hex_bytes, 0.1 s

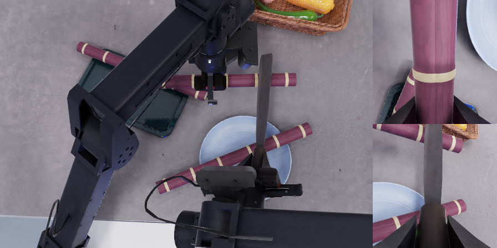R 80 687 195, 30 47 83, 91 -39 -11, 26. L -4 729 377, -1 100 -1, -1 -1 -100, 28. Camera 852, -7 93 36, 100 7 0

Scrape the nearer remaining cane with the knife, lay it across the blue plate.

7A77938378308167F6FFF80D7FC80B7F97FF7F4FFF
